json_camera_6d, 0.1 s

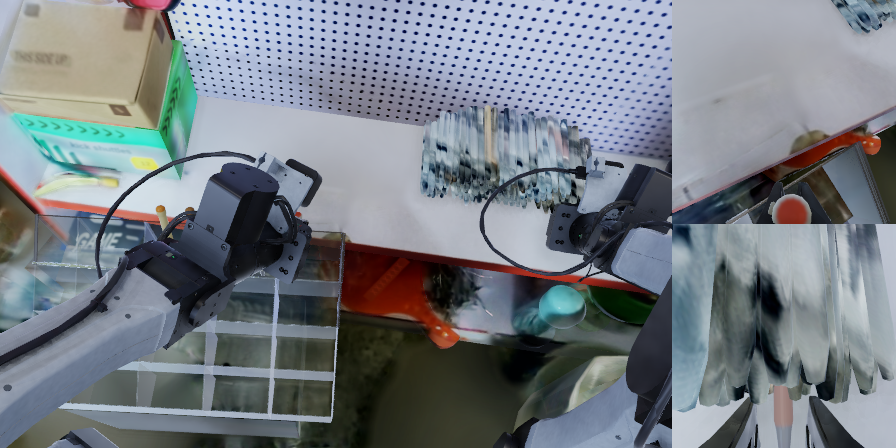R 354 -5 794, 6 -20 98, 99 15 -3, 25. L -50 1 671, 40 -22 89, 85 44 -28, 8. Camera 701, 4 -46 -89
{"right": {"position": [0.354, -0.005, 0.794], "rotation": [0.138, -0.969, -0.206, 0.989, 0.148, -0.031], "gripper": 0.025}, "left": {"position": [-0.050, 0.001, 0.671], "rotation": [0.333, -0.869, -0.365, 0.852, 0.444, -0.279], "gripper": 0.008}}

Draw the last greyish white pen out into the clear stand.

{"right": {"position": [0.354, -0.005, 0.794], "rotation": [0.139, -0.968, -0.207, 0.988, 0.149, -0.030], "gripper": 0.026}, "left": {"position": [-0.052, 0.012, 0.686], "rotation": [0.335, -0.874, -0.352, 0.853, 0.440, -0.281], "gripper": 0.000}}
